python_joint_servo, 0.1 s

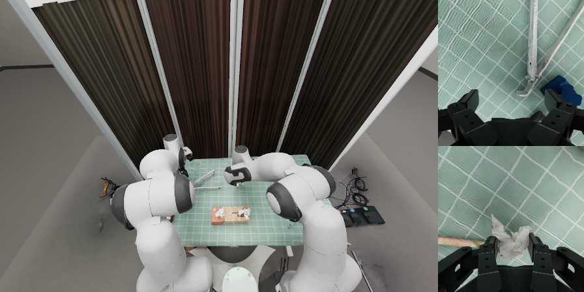R joints 25 28 -1 -116 1 144 123, 546 -6 63, -1 0 -100, -58 82 0, 37. L joints 9 13 1 -124 0 137 17, 553 353 151, -1 0 -100, -78 -63 0, 85. Camera -71 78 1086, 68 3 -73, 2 -100 -3
right.servo_j([0.436, 0.491, -0.020, -2.031, 0.019, 2.514, 2.148])
right.gripper.move(0.037)
left.servo_j([0.160, 0.233, 0.022, -2.159, -0.006, 2.389, 0.293])
left.gripper.move(0.085)

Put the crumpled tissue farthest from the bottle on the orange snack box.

right.servo_j([0.439, 0.487, -0.021, -2.037, 0.017, 2.519, 2.148])
